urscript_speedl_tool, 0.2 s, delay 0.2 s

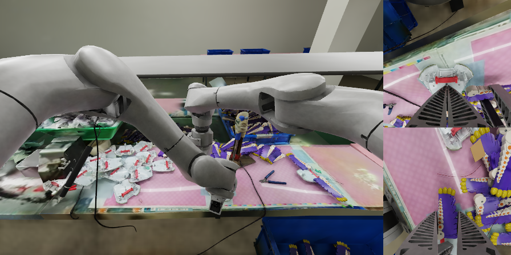R 36 571 474, 2 99 -11, 40 9 91, 47. L 120 586 436, 15 81 56, -93 -6 35, 0. Base. Camera 618, -1 54 84, 100 2 0

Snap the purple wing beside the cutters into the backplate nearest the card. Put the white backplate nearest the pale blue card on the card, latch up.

speedl(in_tool([-0.007, 0.005, -0.002, -0.03, 0.02, -0.01]), a=5) # right
rq_move(250) # right
speedl(in_tool([0.000, 0.000, 0.000, 0.00, 0.00, 0.00]), a=5) # left
rq_move(255) # left
set_base([0.000, 0.000, 0.00])
